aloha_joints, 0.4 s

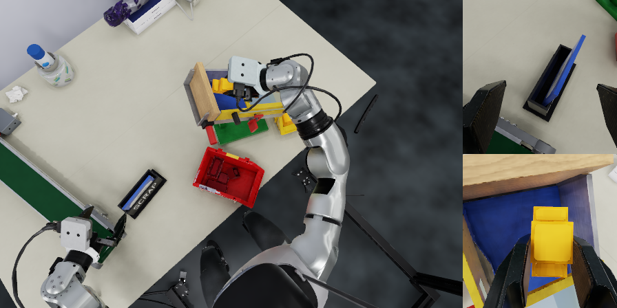R joints -72 -69 28 32 26 35 69, 404 -223 222, 62 52 -59, 74 -63 22, 29. L joints -43 54 6 -10 -17 64 -66, 335 169 166, 56 -64 -53, -74 -67 2, 75. Camera 136 -33 823, 21 -16 -96, -60 -80 0
[-0.742, 0.943, 0.113, -0.174, -0.298, 1.117, -1.157, 0.91, -1.260, -1.213, 0.489, 0.561, 0.457, 0.604, 1.201, 0.36]

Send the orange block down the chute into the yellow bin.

[-0.742, 0.943, 0.113, -0.174, -0.298, 1.117, -1.157, 0.92, -1.223, -1.182, 0.481, 0.535, 0.478, 0.595, 1.145, 0.00]
